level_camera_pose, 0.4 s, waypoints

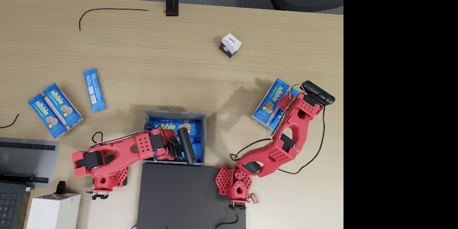R 359 647 184, 14 97 17, -81 2 59, 39. L 1 611 63, 21 97 7, 6 -9 99, 38. Camera 700, 0 97 25, 100 0 0
R590662296514597517419502559039 L500653266521597507506491599038

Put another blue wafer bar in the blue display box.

R590662296514597517419501559028 L500650266520598507506492599050
